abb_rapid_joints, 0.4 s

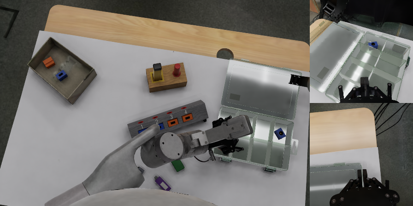R joints 56 55 -87 -81 110 32 -35, 489 -318 48, 37 -2 -93, -4 -100 1, 3. L joints 2 5 46 -90 9 27 -20, 318 -166 54, 39 -73 -57, -88 -47 0, 0. Camera 134 17 944, 24 4 -97, 18 -98 0
T_ROB_R: MoveAbsJ [56.2,54.6,-87.1,-81.3,110.4,31.7,-35.0], vmax, fine, tool0;
T_ROB_R: g_MoveTo 2.5;
T_ROB_L: MoveAbsJ [1.9,4.6,46.3,-89.5,9.3,26.9,-19.9], vmax, fine, tool0;
T_ROB_L: g_MoveTo 0.0;

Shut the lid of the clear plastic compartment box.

T_ROB_R: MoveAbsJ [46.5,67.7,-89.1,-102.3,93.6,0.6,-36.6], vmax, fine, tool0;
T_ROB_R: g_MoveTo 0.0;
T_ROB_L: MoveAbsJ [2.0,4.7,46.3,-89.5,9.4,27.5,-19.9], vmax, fine, tool0;
